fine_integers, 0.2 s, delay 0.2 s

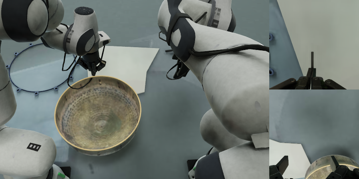R 318 -180 267, 2 18 -98, -100 9 0, 86. L 495 153 44, -1 2 -100, -20 -98 -2, 5. Camera -227 7 923, 57 -4 -82, -6 -100 1
31848,-17993,26690,-20221,22183,1798,8632,49548,15331,4388,-31058,3090,150,457

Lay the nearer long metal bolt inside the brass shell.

31852,-17975,26693,-20227,22184,1793,8658,46808,14738,19299,-30798,992,237,0
